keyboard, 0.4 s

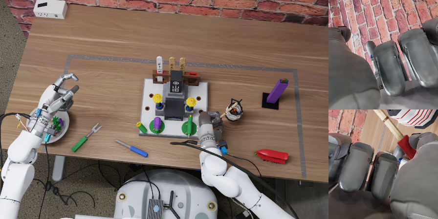R 209 1235 474, 68 50 53, 58 6 -81, 13, tips -21 -152 236, -19 -172 236, -2 -142 143, 18 -144 136, 36 -150 126. L -294 1031 522, 94 -18 28, -21 35 91, 29, tips -46 144 231, -45 180 231, -14 143 136, 7 145 130, 26 151 122. Camera 1352, 0 92 38, 100 0 0

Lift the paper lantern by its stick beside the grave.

R> a1 f1 s1 z18 thumb -3 7 3 index -2 -6 2
